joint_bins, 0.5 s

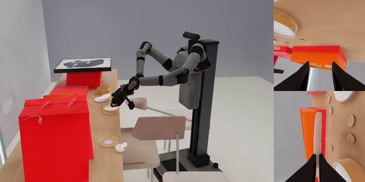R joints 50 165 67 -126 -78 -45 -67, 540 -174 90, 92 -28 -26, -25 7 -97, 4. L joints -58 30 -48 -72 -121 -44 19, 599 94 132, 44 -51 -74, 62 77 -16, 35. Camera 992 1643 804, -32 -88 -34, -94 34 0

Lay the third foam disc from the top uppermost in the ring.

129 128 134 112 95 133 144 10 128 128 128 128 128 128 128 103
